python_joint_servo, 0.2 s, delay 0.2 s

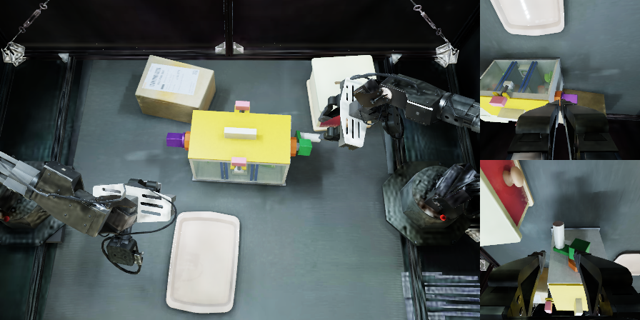R joints -39 -24 48 16 47 138, 143 -215 139, 6 39 -92, -99 10 -3, 36. L joints -25 -8 23 33 77 65, -17 138 203, 48 -23 -85, 19 97 -15, 0. Camera -308 -24 1066, 37 0 -93, 0 -100 0
right.servo_j([-0.688, -0.427, 0.829, 0.287, 0.819, 2.408])
right.gripper.move(0.036)
left.servo_j([-0.443, -0.138, 0.397, 0.569, 1.343, 1.133])
left.gripper.move(0.000)

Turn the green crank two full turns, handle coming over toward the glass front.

right.servo_j([-0.615, -0.260, 0.914, 0.235, 0.550, 2.413])
